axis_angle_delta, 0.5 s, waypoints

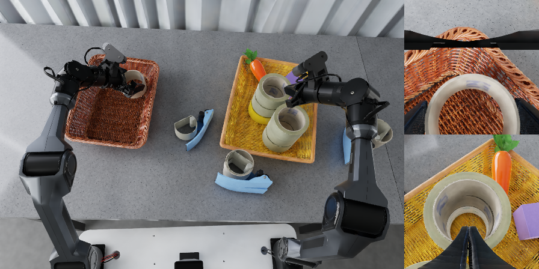R 428 -294 194, 54 39 -74, 55 -83 -4, 0. L 542 178 86, 46 -52 -72, -71 -70 5, 82. Camera -2 -1 868, 40 -5 -92, -4 -100 4

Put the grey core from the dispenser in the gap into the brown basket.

right position: 1.0 -2.8 2.3; rotation: 0.12 -0.78 -0.61 6.9
left position: 1.2 0.0 -0.6; rotation: 0.17 -0.93 0.33 3.7; gripper: 7.2
